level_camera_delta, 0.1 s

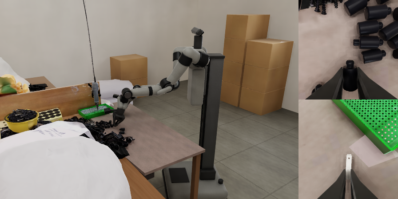R -249 796 1898, -65 76 -9, 2 14 99, 6. L -238 791 1661, -37 93 1, -28 -12 95, 19. Base. Camera 822, 0 34 94, 100 0 0

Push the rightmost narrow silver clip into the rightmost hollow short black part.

R510484487486493495495 L497489515514495502481 B500500500
